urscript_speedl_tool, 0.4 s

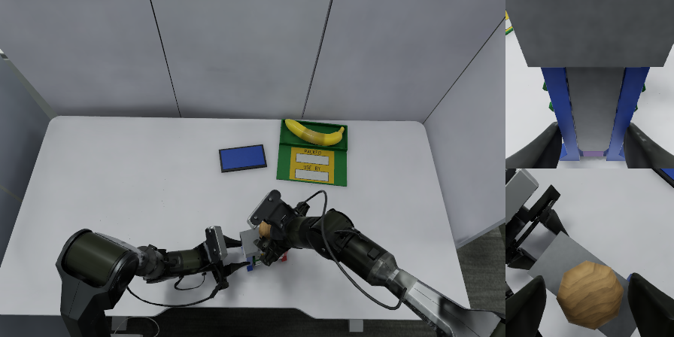R 48 754 238, -40 87 29, 58 0 81, 60. L -8 893 224, 84 49 24, 27 0 -96, 46. Camera 952, 2 89 46, 100 -2 0

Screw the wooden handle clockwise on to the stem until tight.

speedl(in_tool([-0.002, -0.002, -0.002, 0.47, 0.00, -0.78]), a=5) # right
rq_move(101) # right
speedl(in_tool([0.000, 0.000, 0.000, 0.00, 0.00, 0.00]), a=5) # left
rq_move(255) # left
